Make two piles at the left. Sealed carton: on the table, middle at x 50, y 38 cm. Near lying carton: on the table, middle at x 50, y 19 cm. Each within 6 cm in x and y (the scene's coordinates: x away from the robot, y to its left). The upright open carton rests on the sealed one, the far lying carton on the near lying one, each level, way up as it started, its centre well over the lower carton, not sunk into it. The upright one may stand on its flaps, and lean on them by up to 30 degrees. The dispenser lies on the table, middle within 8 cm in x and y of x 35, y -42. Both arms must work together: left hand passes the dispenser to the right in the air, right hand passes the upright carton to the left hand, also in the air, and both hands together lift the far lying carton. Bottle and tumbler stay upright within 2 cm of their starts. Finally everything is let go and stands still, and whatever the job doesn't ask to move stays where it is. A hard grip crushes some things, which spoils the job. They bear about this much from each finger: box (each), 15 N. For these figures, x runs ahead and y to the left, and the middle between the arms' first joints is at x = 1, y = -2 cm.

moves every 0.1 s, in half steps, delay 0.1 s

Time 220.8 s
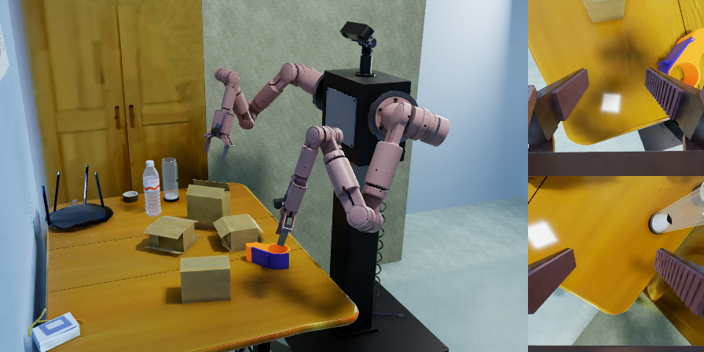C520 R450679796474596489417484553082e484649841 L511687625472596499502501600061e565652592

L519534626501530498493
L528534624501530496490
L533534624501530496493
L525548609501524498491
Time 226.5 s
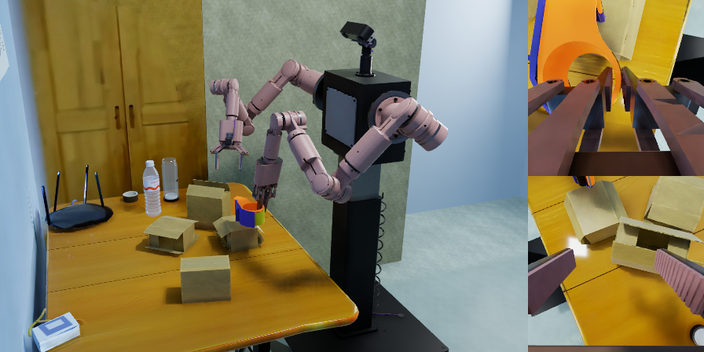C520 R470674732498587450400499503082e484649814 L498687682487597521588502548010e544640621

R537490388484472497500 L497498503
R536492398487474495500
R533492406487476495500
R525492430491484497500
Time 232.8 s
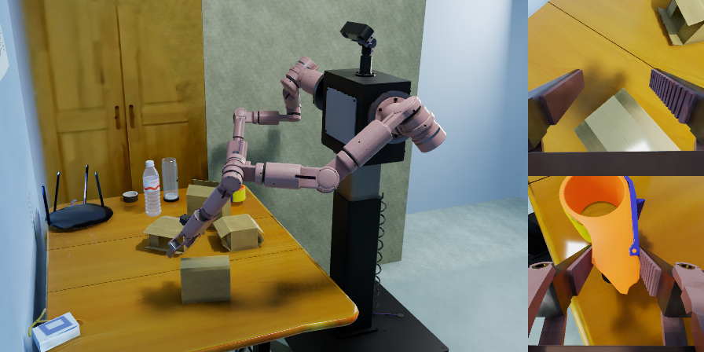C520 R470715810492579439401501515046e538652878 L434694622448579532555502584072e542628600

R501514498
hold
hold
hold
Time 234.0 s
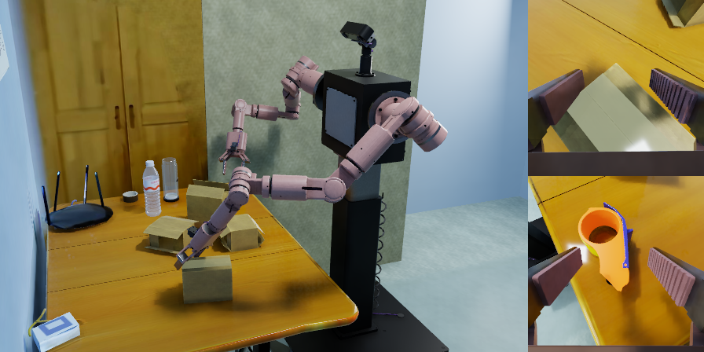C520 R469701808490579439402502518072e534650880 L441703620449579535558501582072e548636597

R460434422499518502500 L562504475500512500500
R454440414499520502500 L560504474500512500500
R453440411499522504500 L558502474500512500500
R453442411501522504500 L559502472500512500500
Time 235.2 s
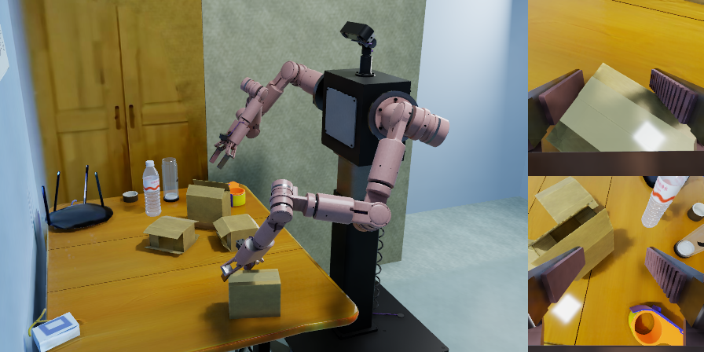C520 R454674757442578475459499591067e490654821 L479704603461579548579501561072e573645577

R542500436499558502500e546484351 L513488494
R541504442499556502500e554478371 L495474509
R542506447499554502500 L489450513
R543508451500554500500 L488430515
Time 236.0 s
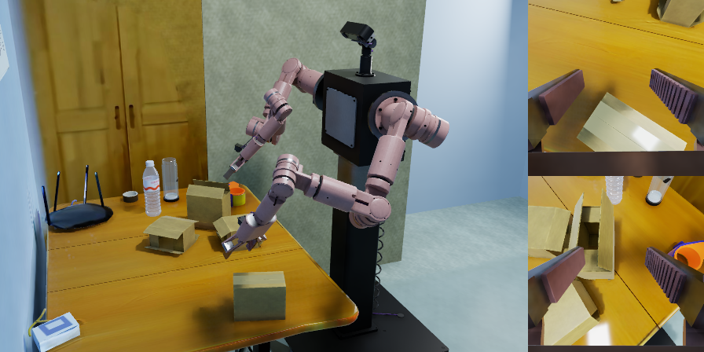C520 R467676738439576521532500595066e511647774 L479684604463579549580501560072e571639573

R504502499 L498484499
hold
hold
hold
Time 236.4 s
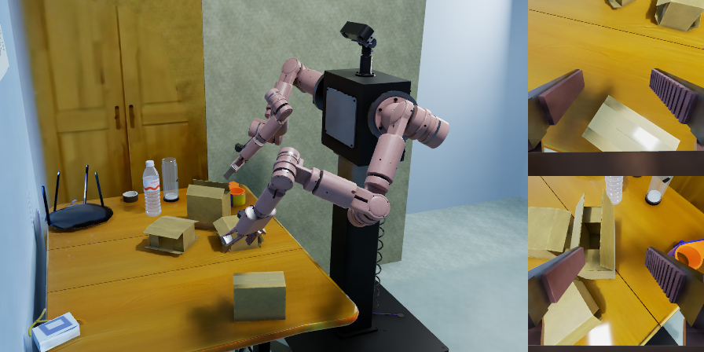C520 R467676738439576521532500595066e513648774 L479681604463579549580501559072e570637572

hold
R486512504
R475526506500496500500
R471536511
R468542514
R468542514500502500489
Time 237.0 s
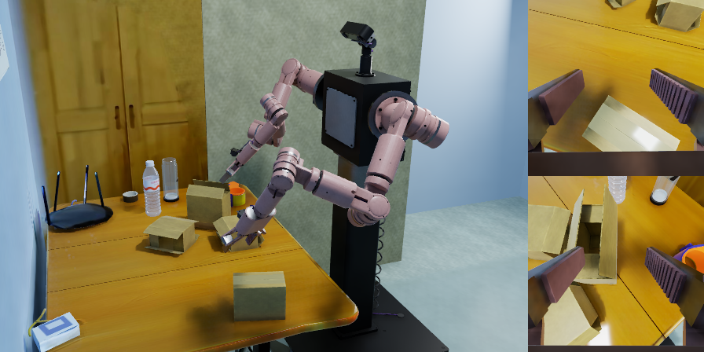C520 R462682739438576519530500595066e512650777 L479681604463579549580501559072e570637572

R470540513500502500489
R473536512500500500476
R473534512500500500482
R477530511500500500478
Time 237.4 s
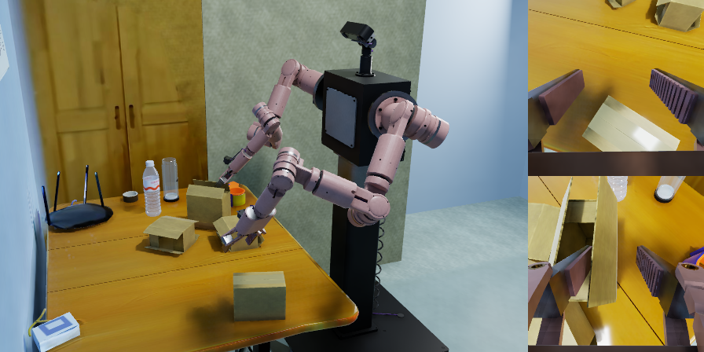C520 R456690741438576519530501595044e511654782 L479681604463579549580501559072e570637572

R480526508501500498488
R490514505501502498472e506504502
R499504504500502500478e509504499
R500502500500500500490
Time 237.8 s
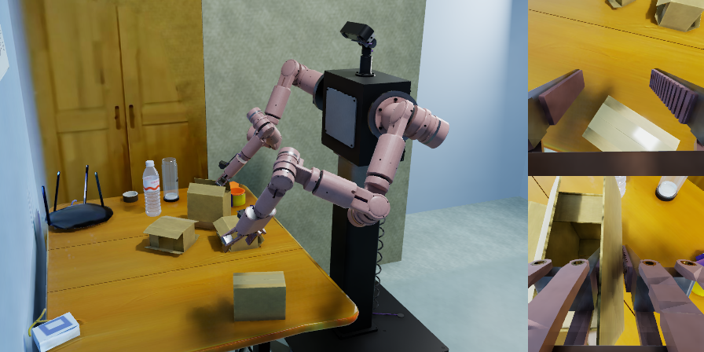C520 R452695743439576520531500595003e511656784 L479681604463579549580501559072e570637572

R500500500
hold
hold
R500500500500500500522
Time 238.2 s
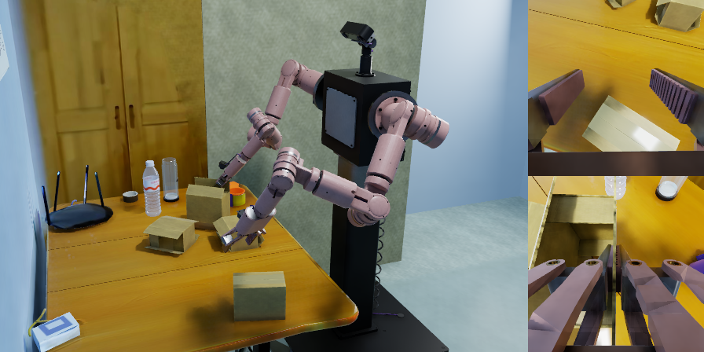C520 R452694743439576520531500595003e512656784 L479681604463579549580501559072e570637572

R500500500500500500522
R500500500500500500514
hold
hold
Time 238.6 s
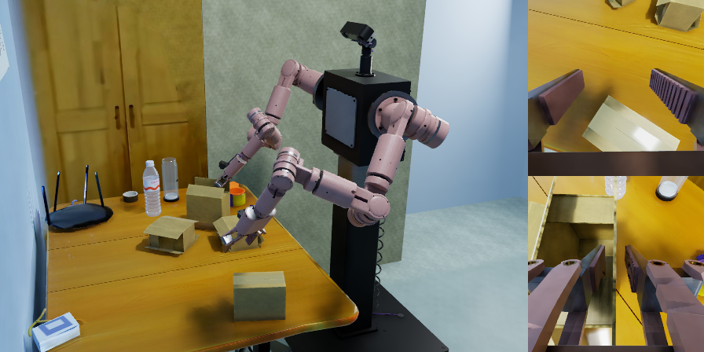C520 R452694743439576520531500595023e512656784 L479681604463579549580501559072e570637572

hold
hold
R500500500500500500482
R500500500500500500482
R500500500500500500491
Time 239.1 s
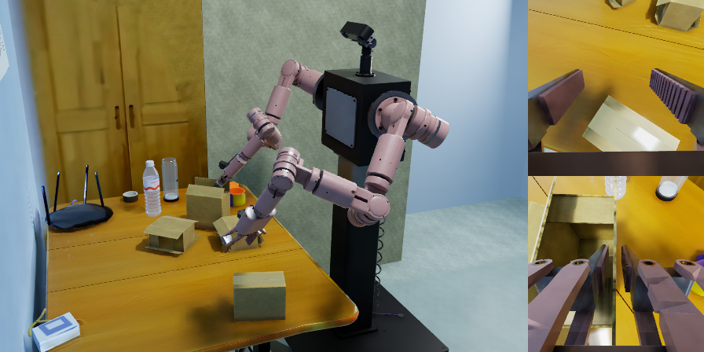C520 R452694743439576520531500595009e512656784 L479681604463579549580501559072e570637572

hold
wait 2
R500488500
R500476500
R499474497
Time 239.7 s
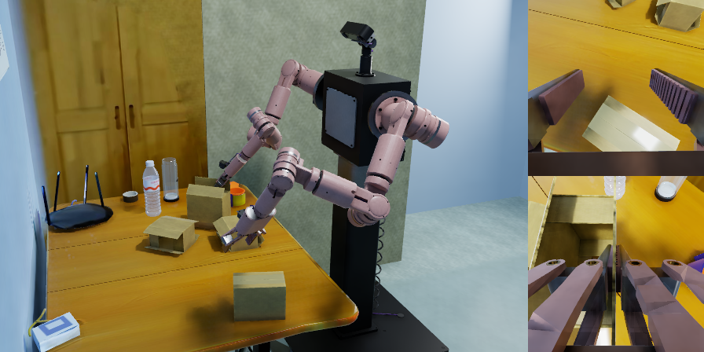C520 R452693743439577520531499595002e511655784 L479681604463579549580501559072e570637572

R499476497
R500486500
hold
hold
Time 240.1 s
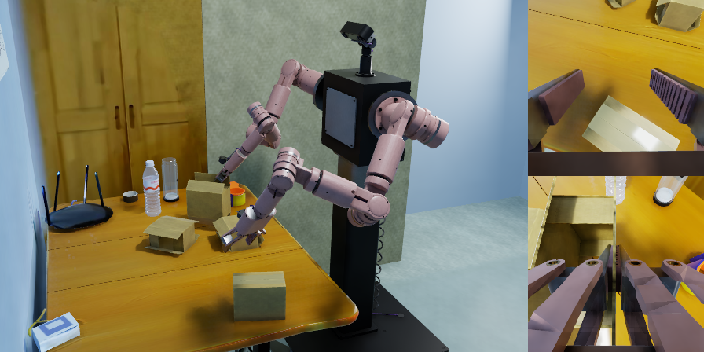C520 R452689743439577520531500595002e510654782 L479681604463579549580501559072e570637572

hold
R500484500
R500466500
R499440496
R500420494499498502500
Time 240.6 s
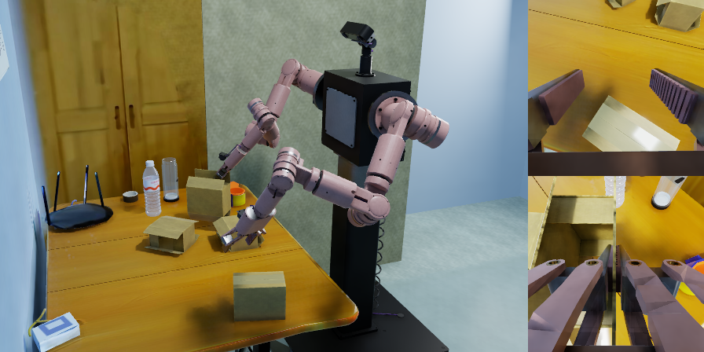C520 R453684743439577520531499595002e509652781 L479681604463579549580501559072e570637572

R503418473501486503500 L502488511499496497500
R508420458503476503500 L502474524496492494500
R516438436505464504500 L500454542493488491500
R521456416507452505500 L501436558491482490500
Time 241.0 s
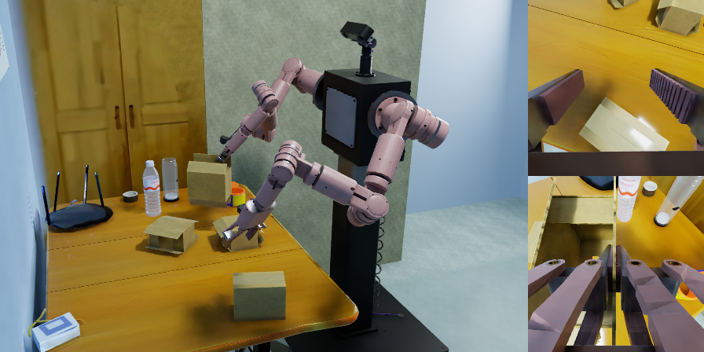C520 R454667736436575513517497598002e505644775 L480677607463581545577499564072e568636573

R528474404509444505500e514492484 L500424568491480490495
R528488395509440505500e514498490 L500418572489480488495
R533496395509440503500 L499416576489478490493
R530498396511440506500 L498416578489478490500
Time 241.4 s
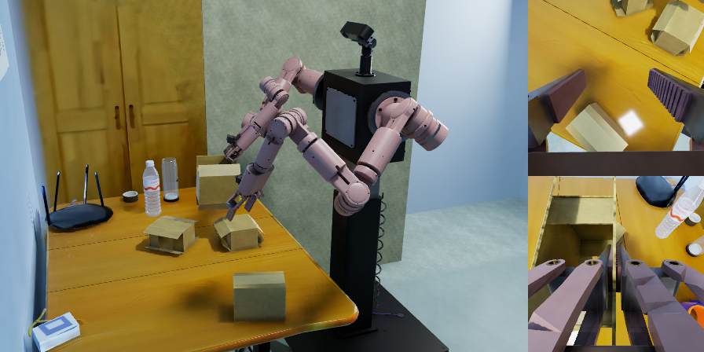C520 R460662714433573489473490596002e506641771 L480661622465588532564497577068e556629579

R531502394511440506500 L500426585488476487494
R532504397511440506500 L500430591486474486500
R530504402509442503500 L500456591486476486494
R527506406509444503500 L500480589488476487495
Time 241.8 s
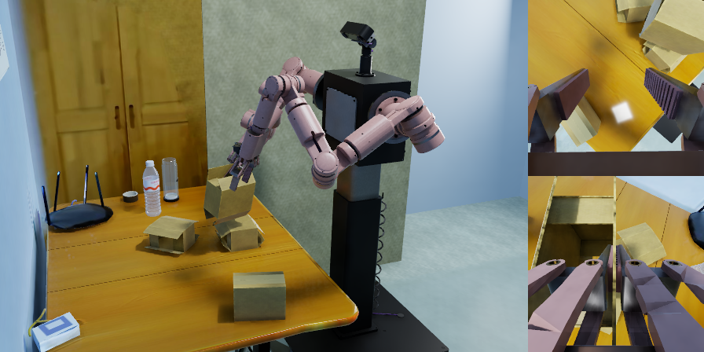C520 R469663687444573461428480567002e505639770 L480646643470594515543500590061e539614597

R524506413509450505500 L503500565493482489500e472484586
R523508423508454503500 L501508539496490494500e487504561
R515506444506468502500 L502508520
R508502467504482501500 L500502506
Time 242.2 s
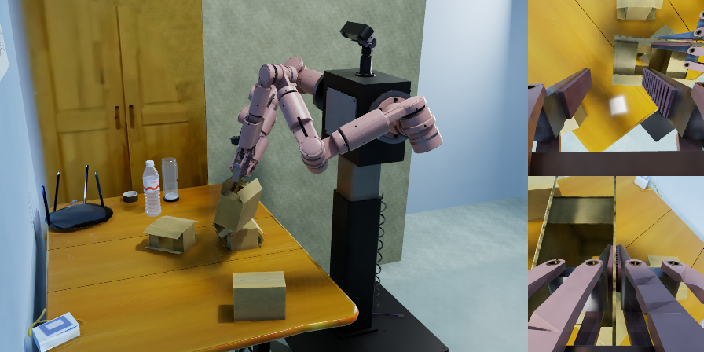C520 R474665672456574449411475539002e502636769 L481647652474596508535501594058e533610610

R505500485502490501500
hold
hold
hold
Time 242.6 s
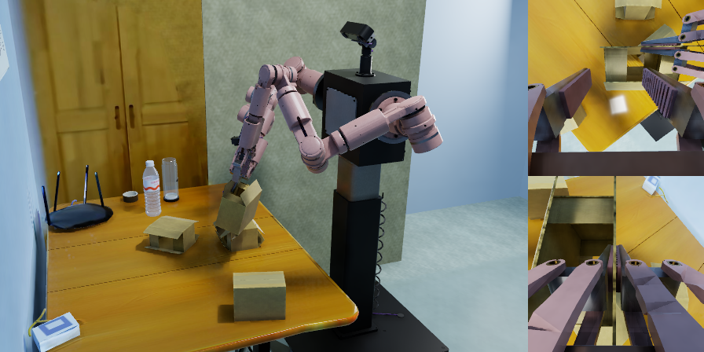C520 R474665669459574447409474533002e502634769 L481647653475596508535501594058e533611611

L493518502500502500500
L487536502501504498500
L486550504
L486558504
L488560504e509540512
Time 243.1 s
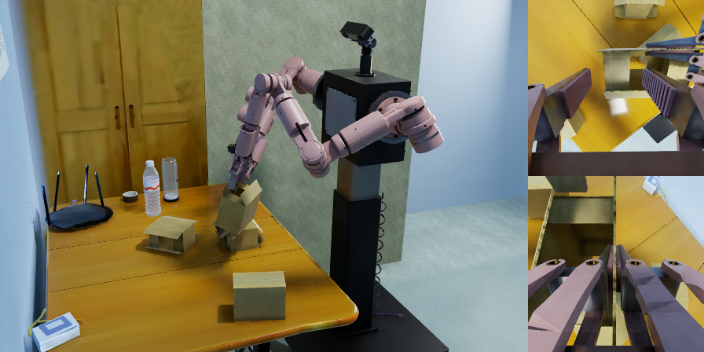C520 R474665669459574447409474533002e502634769 L478655653475596509536500593058e534615611

L488558504e510538514
L491550507
L492540504
L497522501499500497495
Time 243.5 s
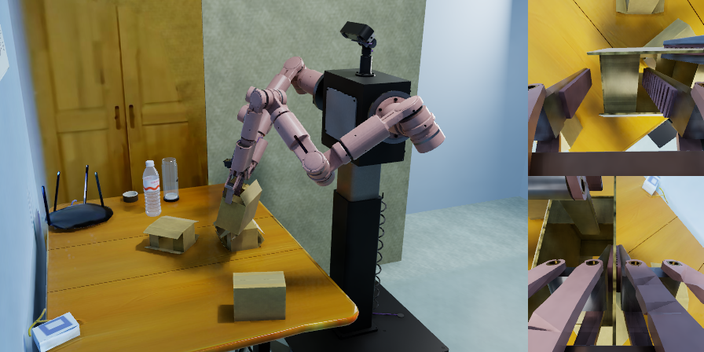C520 R474665669459574447409474533002e502634769 L474667654475597509535501594058e536622612

L502506501498500499495
L499500502500500500492
L500500500500500500492
L500500500500500500492
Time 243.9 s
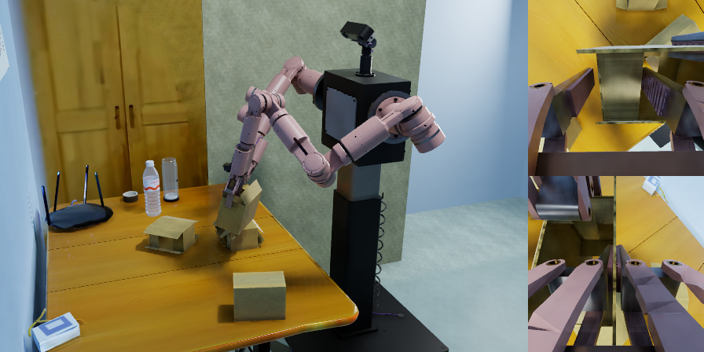C520 R474665669459574447409474533002e502634769 L475669654476597508535501594050e536623612

L500500500500500500492
L500500500500500500492
L500500500500500500493
hold
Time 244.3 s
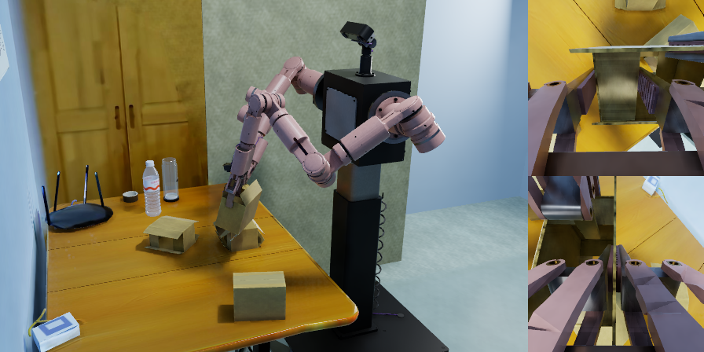C520 R474665668459574447409474534002e502634769 L475669654476597508536501593041e536623612

hold
hold
L500500500500500500506
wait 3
R500500500500500500528
R500500500500500500528
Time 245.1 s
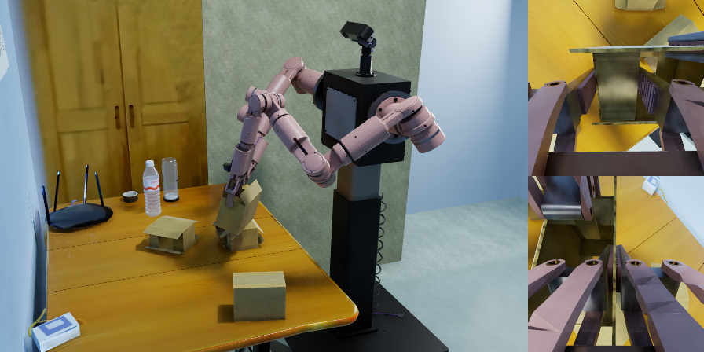C520 R474665668459574447409474534007e502634769 L475669654476597508536501593041e536623612

R500500500500500500518
hold
hold
hold
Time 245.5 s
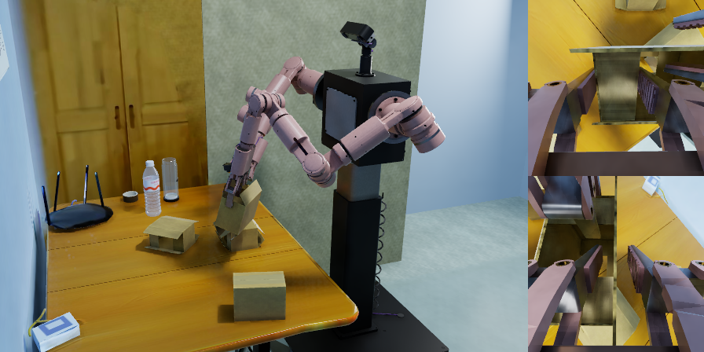C520 R474665668459574447409474533029e502634768 L475668654476597508536501593041e536623612

hold
R506482508
R512466515
R522436527
R531412538
R519454555495490496505
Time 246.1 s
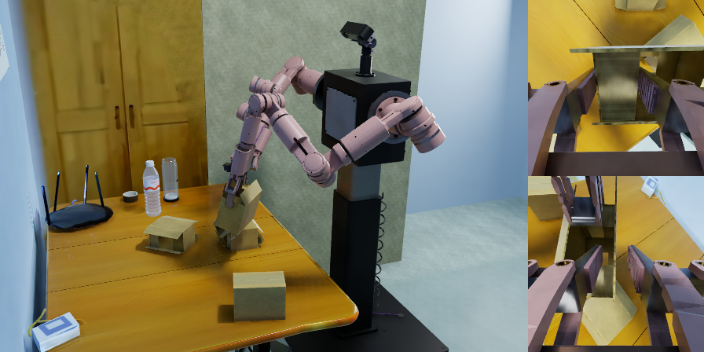C520 R478654674460575447409474533029e500633769 L475668654476597508536501593041e536623612

R509504571494480494505
R494556578495478490509 L507496487501490498500
R482588574493474489507 L513494475503480497500
R478600579495474490510 L521488459503464497500
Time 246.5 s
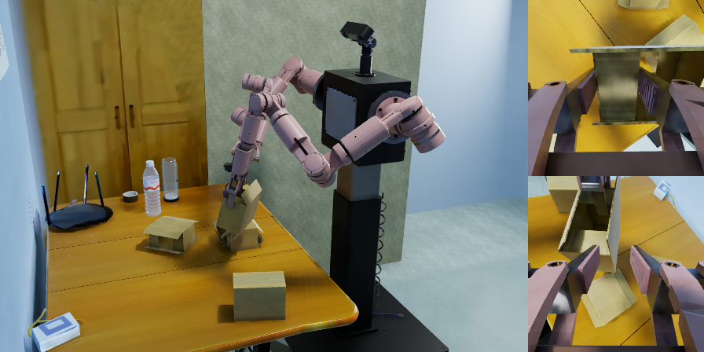C520 R480657688474574438404481519037e493641783 L476668652477597507531500595041e536623612

R480600580496474488507 L528484444504452495500
R480600580496474486510 L531484437505446493500
R480600580496474488507 L534484434505442493500e510516497
R482600581496474488510 L534484434506442494500e508514496
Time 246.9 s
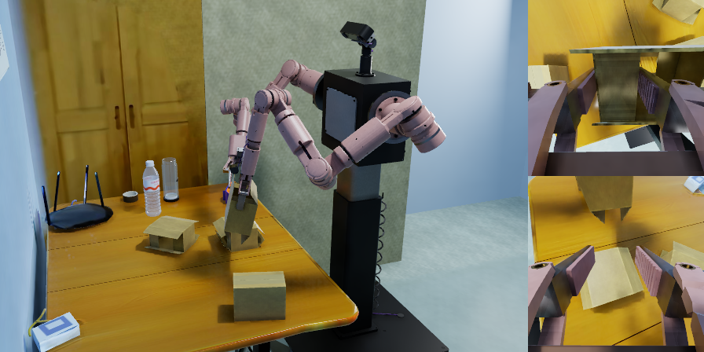C520 R477678704495572430401490497048e492655812 L482664639479598501492497600041e538625609

R482602581496474486507 L534486434507440492500
R482592574496476488509 L535488432505440491500
R486584569498478489507 L534488434505442493500
R492560548499486491506 L534490434506442494500e509500467
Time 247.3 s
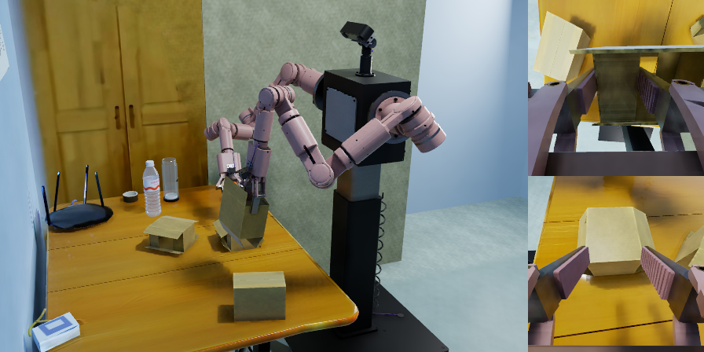C520 R474698720516568429403498476059e495658831 L490661624485599498447494585041e540628607

R492538529498492495500e509506503 L537494432506440494500e512498460
R497518514 L536496428505440493500
L535496432505442493500
L534498434505440493500
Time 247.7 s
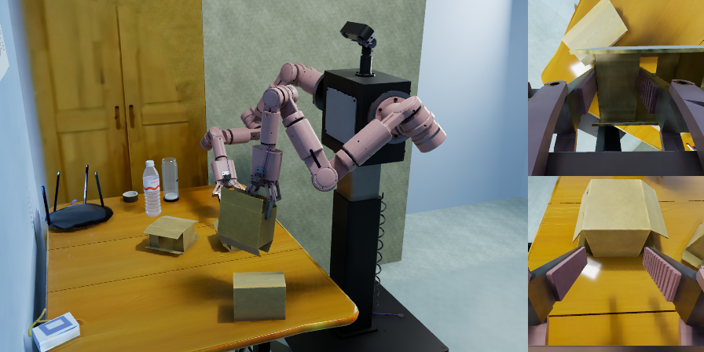C520 R472705726522567429404500470063e496659833 L498660609492600497414495551041e542628601

L534500434505440491500e515496457
L533500437505446493500e520492450
L530500439504452495500
L520502460504466495500
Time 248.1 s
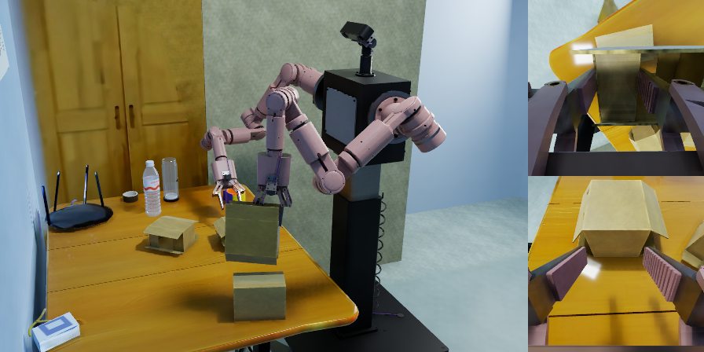C520 R472705726522567429404500470063e496659833 L506660594498600498400498509041e545627594

L513502475501478496500
L507500487500490500500e511496476
L503500497e508496484
hold
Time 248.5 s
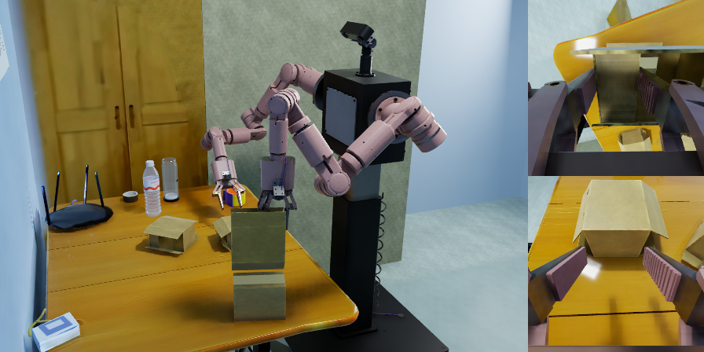C520 R472705726522567429404500470063e496659833 L509660589500600500400500494041e547627589

hold
hold
R501520496 L503512499
R503540491 L506524500496500499500
R509558482 L506526500
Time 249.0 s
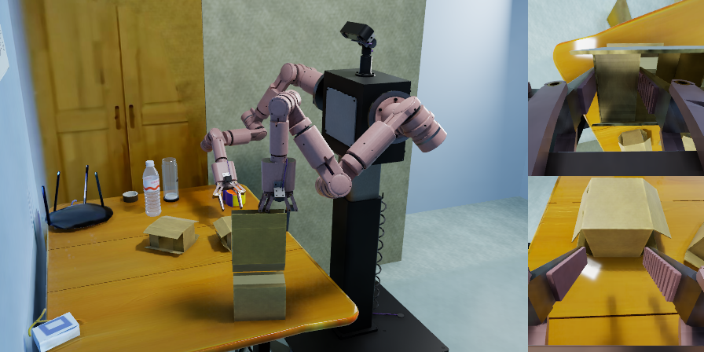C520 R473708725522567429405500470063e497660832 L509662589500600499400500494041e548628588

R512572472 L504522499e522502467
R515544463 L502518501e523496459
R518512455 L504514495
R521500446500508500500 L503508499
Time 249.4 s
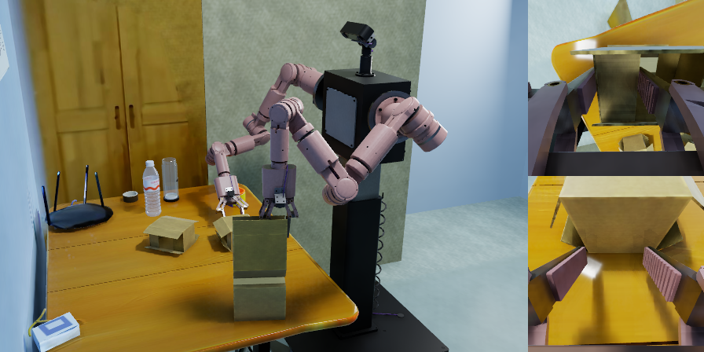C520 R476719719523567429405501470063e501663826 L510666589501600498400500494041e552629584

R526500444500518500500 Le511488474
R531500435498520499500 L500500500500502500515e512480466
R532500427500522500500 L502500494498502499515
R529498423500522500500 L501500498498500499511
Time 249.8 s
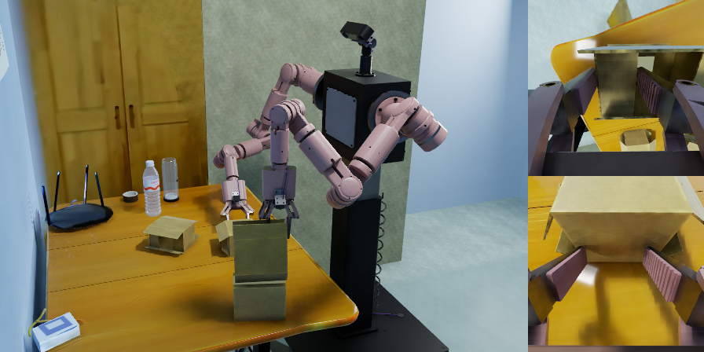C520 R480719705512567427401501484063e507666819 L510667589501600498400500495049e554627580

R525498422498520499500 Le508484477
R520498420498518499500 Le514476465
R518496419500516500500 L502500494
R514496418500516500500e542494424 L502482501
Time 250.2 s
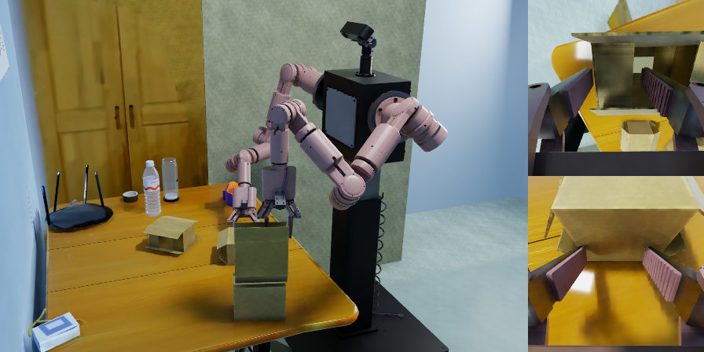C520 R485720689501567426400501500063e516667807 L510667589501600497400501495054e555625577

R510496417498516499500e540488423 L501464503
R508496418498516499500 L497442503e495434471
R503496418500514500500 L499426504e496416465
R501498420500512500500 L501440498
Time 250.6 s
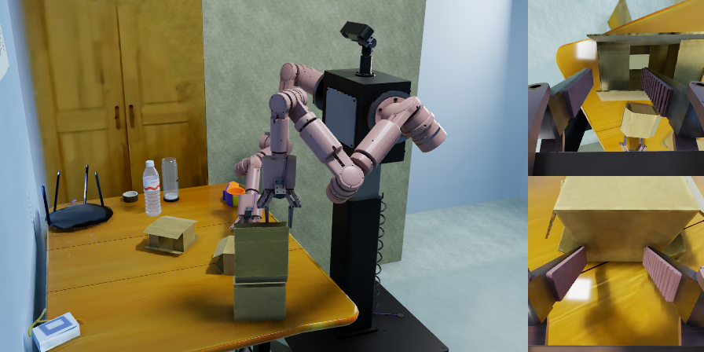C520 R486720671491567426401500512063e522664791 L510657590501600497400501496054e553618575

R499498419500510500500 L498458499
R499496436500508500500 L502480501e511458474
R500496453500506500500 L502496501e519464469
R503494492 L505500498
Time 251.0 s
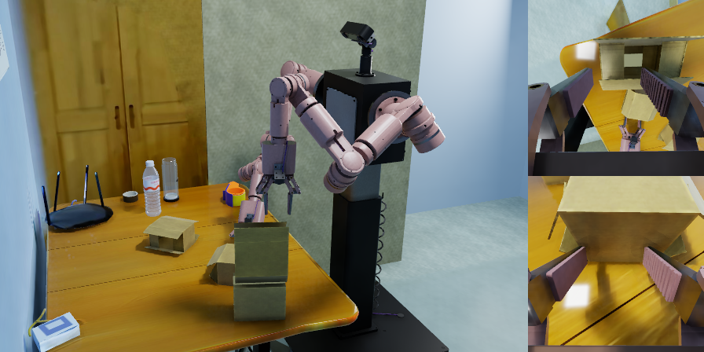C520 R485720656485567427402500520063e524656778 L509650590500600497400500496055e552609573

R507490528 L504502501
R504472554 L504502501
R500452572 L506502500e517476476
R488446583e494538570 L504502501e516476478
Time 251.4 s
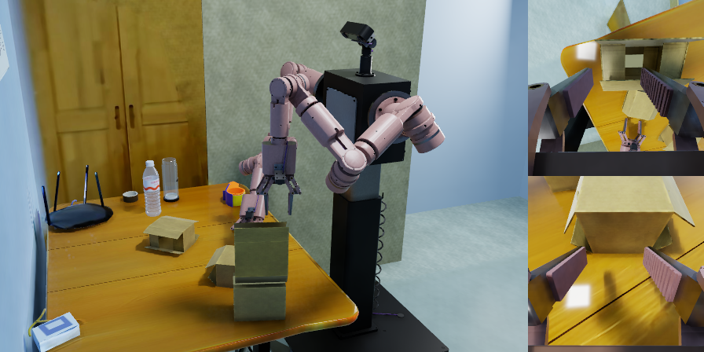C520 R486712664485567427402501521063e525660784 L509650590501600497400500496055e553607571

R478446588e482532570 L503500497
R463458593
R452470595
R447478598500502500500
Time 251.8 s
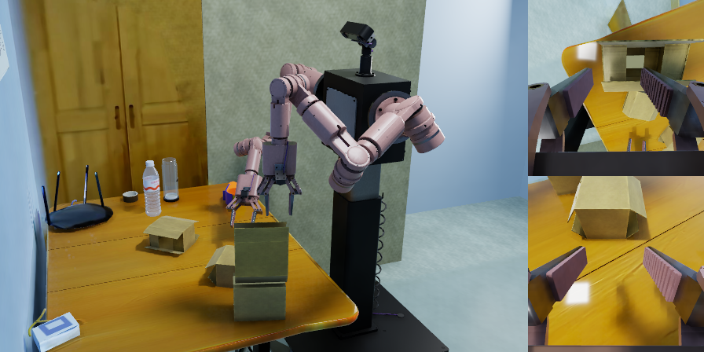C520 R480703681485567427402501521063e523666797 L510650589501600497400501496055e555605569

R447480598
R450484588501502503500 Le508488490
R454486581 Le508488490
R469488557500502500500
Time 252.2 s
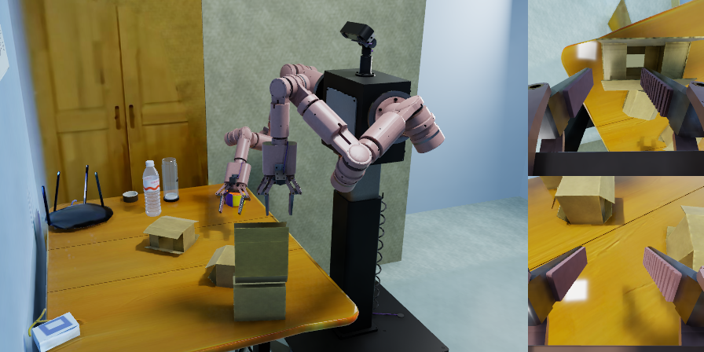C520 R470698701484567427402501522063e516669811 L510650590501600497400501496055e555603568

R479494537
R490498518
R496500505
hold
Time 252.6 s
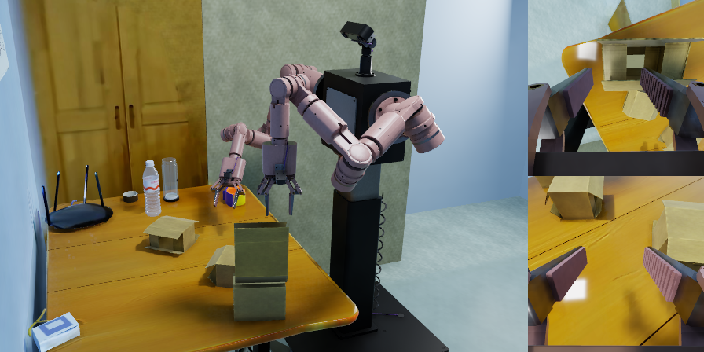C520 R465697708483567427403501523063e514669816 L510650590501600497400501496055e556603568

hold
hold
R493502502507500511500
R487504502514500522500
R480506502522498535500
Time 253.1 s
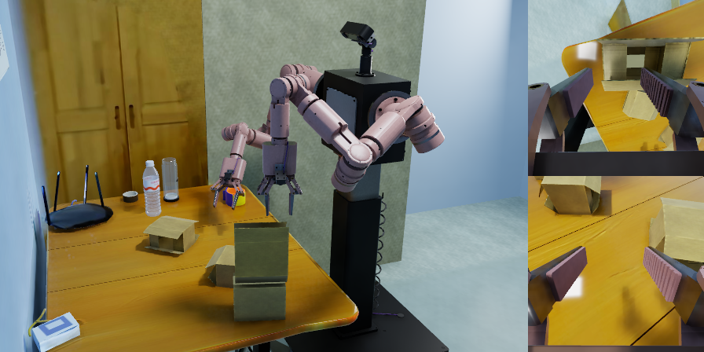C520 R464698709477569431403491523063e514668815 L510650590501600497400501496055e556603568

R471506505530496547500
R471504503531496549500
R472504501531496551500
R475504500533496552500
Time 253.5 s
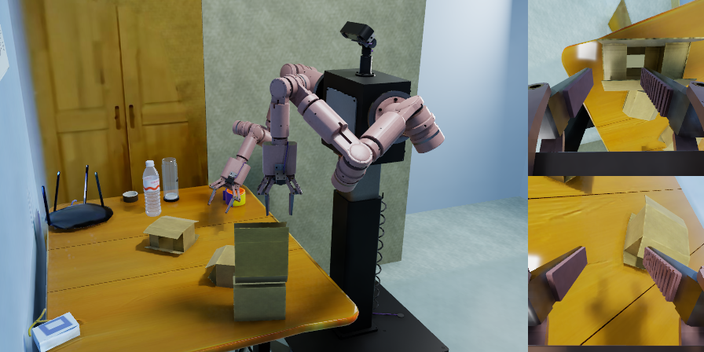C520 R458700711455571446411456515063e515668811 L510650590501600497400501496055e556603568

R476504502533496552500
R477504500533496552500
R477506500533496550500
R476506502533496550500
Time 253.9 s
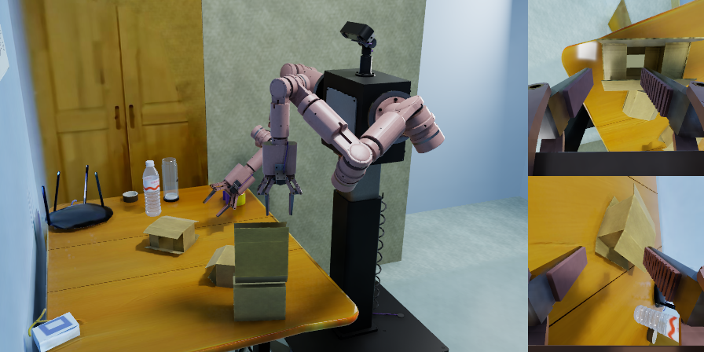C520 R450701712426557464441420494063e521668805 L510650590501600497400501496055e556603568

R475506504533496552500
R477506500531496549500
R476506502532496547500
R483506500524496534500
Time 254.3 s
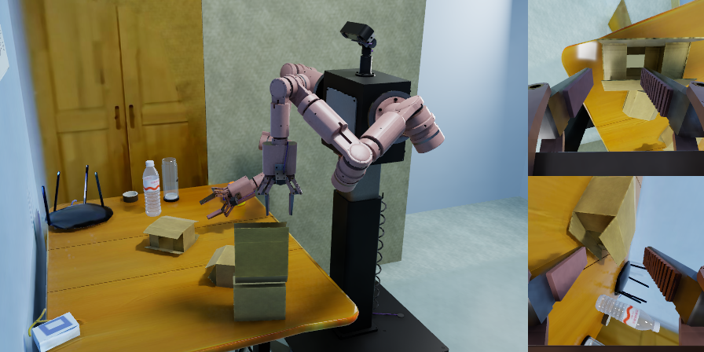C520 R443702714409532473476407471063e524667801 L510650590501600497400501496055e556603568

R490504499515498522500
R494500500507500511500
hold
hold
